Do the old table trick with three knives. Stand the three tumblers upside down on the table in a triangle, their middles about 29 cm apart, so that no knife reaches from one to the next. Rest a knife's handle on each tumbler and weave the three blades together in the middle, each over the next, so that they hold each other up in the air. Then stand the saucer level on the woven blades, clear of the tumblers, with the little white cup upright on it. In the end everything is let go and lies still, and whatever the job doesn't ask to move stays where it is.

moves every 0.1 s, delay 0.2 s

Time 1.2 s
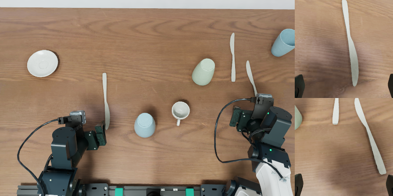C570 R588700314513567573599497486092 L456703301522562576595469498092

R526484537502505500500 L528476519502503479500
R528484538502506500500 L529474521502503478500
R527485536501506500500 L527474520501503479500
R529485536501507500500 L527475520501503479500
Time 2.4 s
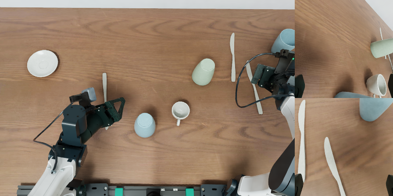C570 R610695347519573566596499473092 L476695317554542573565424496092

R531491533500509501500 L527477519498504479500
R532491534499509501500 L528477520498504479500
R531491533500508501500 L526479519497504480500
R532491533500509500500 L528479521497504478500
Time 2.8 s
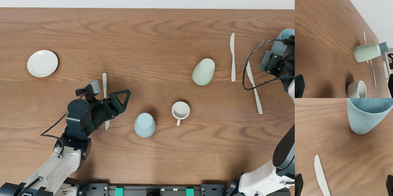C570 R617694356522575562595499468092 L482692322561534572552415495092

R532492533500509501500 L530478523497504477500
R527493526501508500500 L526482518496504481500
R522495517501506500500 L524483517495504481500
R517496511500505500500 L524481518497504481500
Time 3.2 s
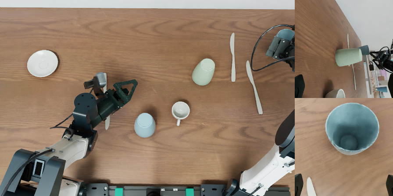C570 R626692367525577559592500461092 L490689329569521570533406497092

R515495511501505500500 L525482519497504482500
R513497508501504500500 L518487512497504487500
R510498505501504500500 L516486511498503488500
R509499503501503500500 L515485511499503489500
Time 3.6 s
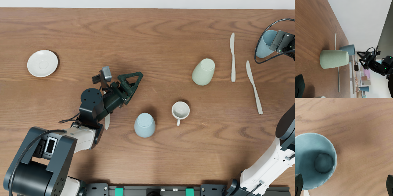C570 R628692370526577558591500460092 L495687334572513568518402499092

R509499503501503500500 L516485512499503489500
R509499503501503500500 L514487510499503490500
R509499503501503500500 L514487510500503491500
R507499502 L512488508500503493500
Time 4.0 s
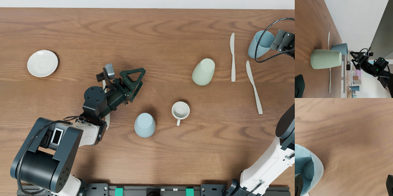C570 R628692370526577558591500459092 L498685336574508567510400501092

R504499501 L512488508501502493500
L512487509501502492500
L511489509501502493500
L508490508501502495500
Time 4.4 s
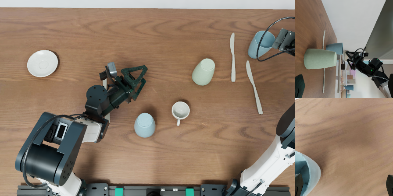C570 R630691371527577558590501457092 L500684337575505567505400502092

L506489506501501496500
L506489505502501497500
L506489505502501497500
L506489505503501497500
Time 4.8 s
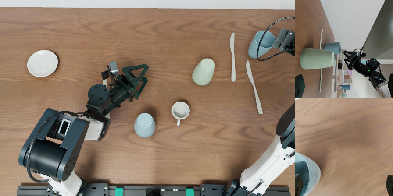C570 R630691371527577558590501457092 L500684338575504566502400503092

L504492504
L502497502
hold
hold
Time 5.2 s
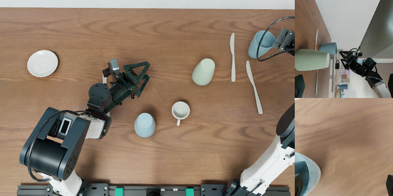C570 R630691371527577558590501457092 L502682339575500566500400501092

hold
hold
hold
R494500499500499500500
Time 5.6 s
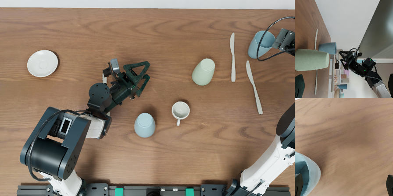C570 R630691371527577558590501457092 L502682339575500566499400501092

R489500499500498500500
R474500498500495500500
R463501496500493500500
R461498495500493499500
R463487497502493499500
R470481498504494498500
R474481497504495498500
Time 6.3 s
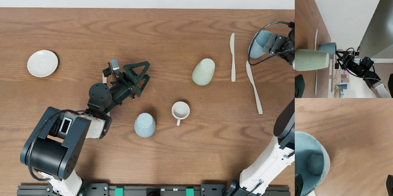C570 R622697370523580556592501461092 L502682339575500566499400501092

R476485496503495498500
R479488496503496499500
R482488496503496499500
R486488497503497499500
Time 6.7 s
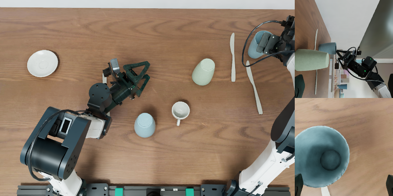C570 R616695370521579558594500465092 L502682339575500566499400501092

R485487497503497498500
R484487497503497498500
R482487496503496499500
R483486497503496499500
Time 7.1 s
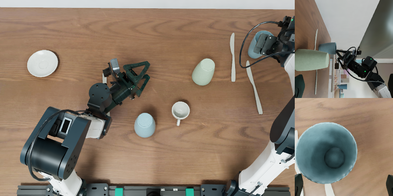C570 R613695369520579558594500467092 L502682339575500566499400501092

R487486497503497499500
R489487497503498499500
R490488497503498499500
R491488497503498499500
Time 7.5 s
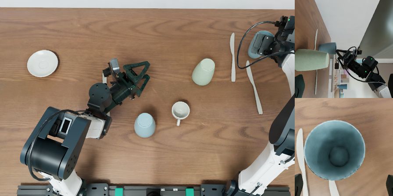C570 R611695370520579559595500468092 L502682339575500566499400501092

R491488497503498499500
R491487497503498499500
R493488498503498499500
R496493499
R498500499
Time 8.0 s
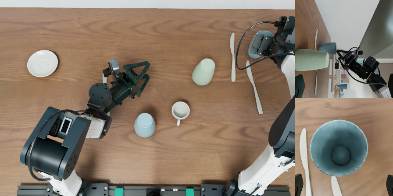C570 R610692369519578560595500469092 L502682339575500566499400501092

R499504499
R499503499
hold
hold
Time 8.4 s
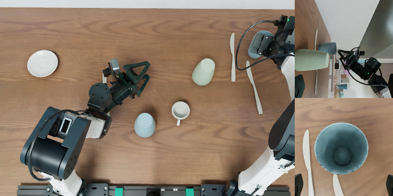C570 R609691369520577561595500469092 L502682339575500566499400501092

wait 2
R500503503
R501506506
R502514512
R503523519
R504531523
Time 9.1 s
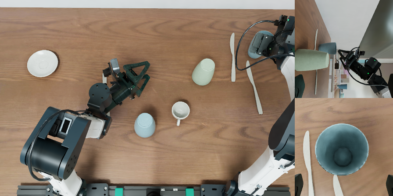C570 R609691369520576562595500470092 L502682339575500566499400501092

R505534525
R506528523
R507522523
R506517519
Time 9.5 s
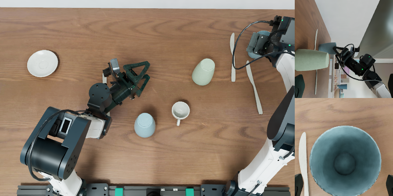C570 R609699374519577561596500470092 L502682339575500566499400501092

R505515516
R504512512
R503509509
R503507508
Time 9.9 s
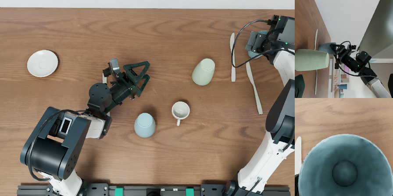C570 R611703379519577561596500470092 L502682339575500566499400501092

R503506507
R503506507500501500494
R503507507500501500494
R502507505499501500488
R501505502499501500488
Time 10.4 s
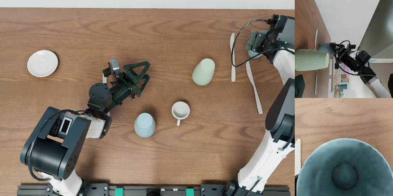C570 R611704380519576562596500470087 L502682339575500566499400501092

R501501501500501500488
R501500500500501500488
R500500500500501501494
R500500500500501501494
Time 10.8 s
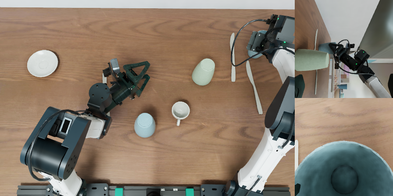C570 R611705381519577561595500470077 L502682339575500566499400501092

R500497500500500500494
R500494499500500500504
R500487499
R500481500
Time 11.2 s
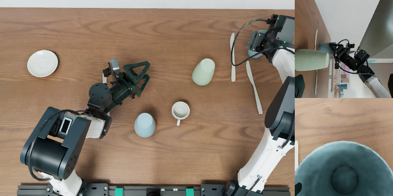C570 R611705381519577561595500470076 L502682339575500566499400501092

R501479501
R501478502
R500482500
R500484500
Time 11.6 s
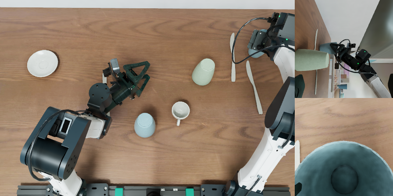C570 R611703381519578560595500470076 L502682339575500566499400501092

R500485500
R500485500
R500485500
R500485500
R500485501
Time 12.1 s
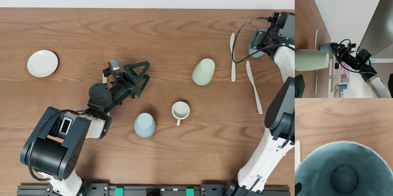C570 R611703380519578559595500470076 L502682339575500566499400501092

R500486501
R500490501
R500495500
hold
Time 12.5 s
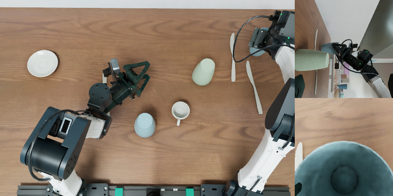C570 R611699381519577561595500470076 L502682339575500566499400501092

hold
hold
R496499499500499502500
R492497498501499505500
R480491497503498511500
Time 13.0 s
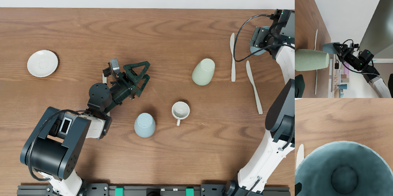C570 R611699381519577561595500470076 L502682339575500566499400501092

R469485495504497516500
R458484492505495521500
R452488489504494524500
R459499489502495522500
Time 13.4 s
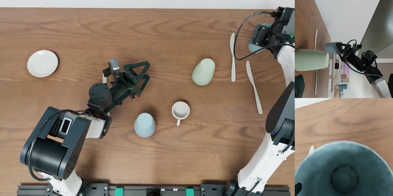C570 R607693380514575565595508470076 L502682339575500566499400501092

R459501488501495523500
R456501486501494524500
R461501488501495521500
R458496488502494522500
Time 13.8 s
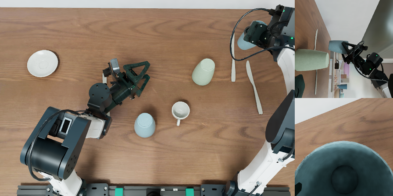C570 R595688377495572569592530475076 L502682339575500566499400501092

R456495487502494523500
R461499486500495521500
R459498485500494522500
R456498484500494524500
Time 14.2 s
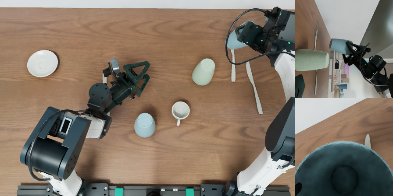C570 R584683375480567572586547481076 L502682339575500566499400501092

R461501484500495521500
R458502482499494523500
R456502481499494524500
R462505482498494522500
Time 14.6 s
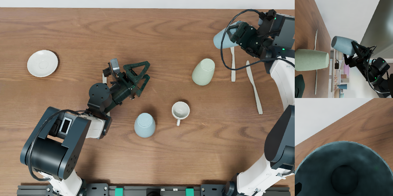C570 R573679372466558574577562487076 L502682339575500566499400501092

R459505480497494523500
R457505478497494524500
R463508479496494521500
R461509478494493522500
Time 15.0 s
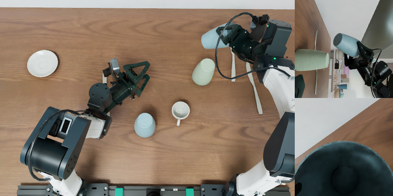C570 R564676369454548575566575492076 L502682339575500566499400501092

R460510477495493524500
R465512478494494521500
R463515475492493522500
R462515475493494523500
